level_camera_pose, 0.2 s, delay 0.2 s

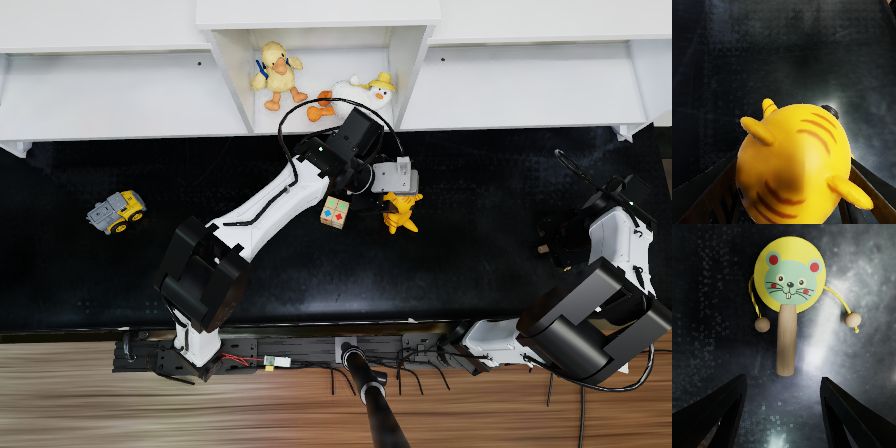R 462 824 164, 11 99 2, 28 -1 -96, 50. L 130 755 247, 72 69 -10, -13 -2 -99, 54. Camera 870, 1 97 25, 100 -2 0
R616706291511599502528499404050 L532689312572569490487498401054

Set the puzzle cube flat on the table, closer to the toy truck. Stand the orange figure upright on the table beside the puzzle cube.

R616706291511599502528498404049 L532692311571569489487498401014
